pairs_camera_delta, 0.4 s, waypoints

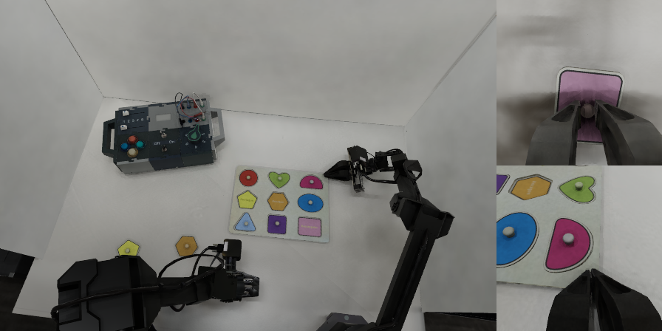R 267 31 1010, -86 22 46, 1 -89 45, 0. L -45 336 857, 2 30 95, 100 8 -5, 12. Camera 934, 1 -44 -90

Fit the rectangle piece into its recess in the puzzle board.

R: position x=+0 y=+0 z=+0 | L: position x=+9 y=-23 z=-27 rotation rx=-0.6 ry=+0.2 rz=+4.5 grip=-12
